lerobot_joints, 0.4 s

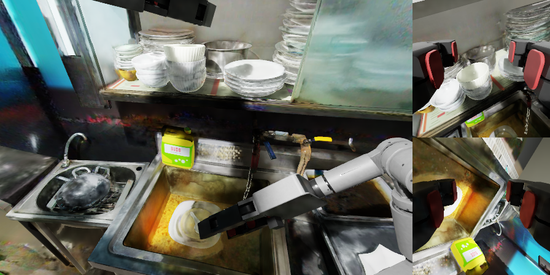R joints 139 -92 67 106 64 -108 46, 435 -32 329, 4 74 -67, -34 64 69, 106. L joints -44 73 -23 -101 -70 78 -53, 618 53 863, 84 -51 -21, -55 -79 -28, 106. Torso joints 570. Base. Head 0 35. Camera 131 0 876, 81 1 -58, 1 -100 0
{"right_j1.pos": 139.3, "right_j2.pos": -91.7, "right_j3.pos": 67.5, "right_j4.pos": 106.1, "right_j5.pos": 63.5, "right_j6.pos": -107.7, "right_j7.pos": 46.5, "right_grip.pos": 100, "left_j1.pos": -44.1, "left_j2.pos": 72.6, "left_j3.pos": -23.1, "left_j4.pos": -101.2, "left_j5.pos": -70.1, "left_j6.pos": 77.6, "left_j7.pos": -52.8, "left_grip.pos": 100, "t1.pos": 570.4, "forward.pos": 0.0, "left.pos": 0.0, "turn_left.pos": 0.0, "pan.pos": 0.0, "tilt.pos": 35.4}

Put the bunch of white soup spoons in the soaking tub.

{"right_j1.pos": 143.7, "right_j2.pos": -94.3, "right_j3.pos": 46.9, "right_j4.pos": 93.9, "right_j5.pos": 56.2, "right_j6.pos": -93.2, "right_j7.pos": 48.8, "right_grip.pos": 100, "left_j1.pos": -44.1, "left_j2.pos": 72.6, "left_j3.pos": -23.1, "left_j4.pos": -101.2, "left_j5.pos": -70.1, "left_j6.pos": 77.6, "left_j7.pos": -52.8, "left_grip.pos": 100, "t1.pos": 570.4, "forward.pos": 0.0, "left.pos": 0.0, "turn_left.pos": 0.0, "pan.pos": 0.0, "tilt.pos": 35.3}
